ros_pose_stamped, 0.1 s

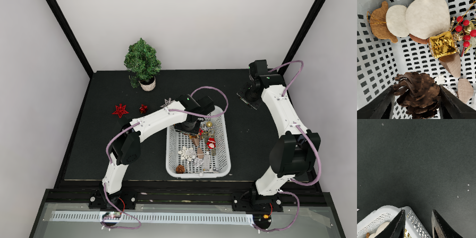R 390 -269 200, 43 4 -90, -57 -76 -31, 26. L 280 -8 119, 22 10 -97, -20 -97 -14, 42. Camera -182 -16 941, 54 4 -84, 2 -100 -4
right_pose: {position: {x: 0.3898, y: -0.2691, z: 0.1997}, orientation: {x: -0.917, y: 0.332, z: -0.198, w: 0.095}}
right_gripper: {position: 0.0261}
left_pose: {position: {x: 0.2796, y: -0.0076, z: 0.1195}, orientation: {x: -0.987, y: 0.105, z: -0.103, w: 0.061}}
left_gripper: {position: 0.0417}

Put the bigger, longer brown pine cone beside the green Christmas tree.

right_pose: {position: {x: 0.3898, y: -0.2693, z: 0.1997}, orientation: {x: -0.917, y: 0.332, z: -0.198, w: 0.095}}
right_gripper: {position: 0.0256}
left_pose: {position: {x: 0.2775, y: -0.0083, z: 0.1239}, orientation: {x: -0.988, y: 0.104, z: -0.105, w: 0.054}}
left_gripper: {position: 0.0368}
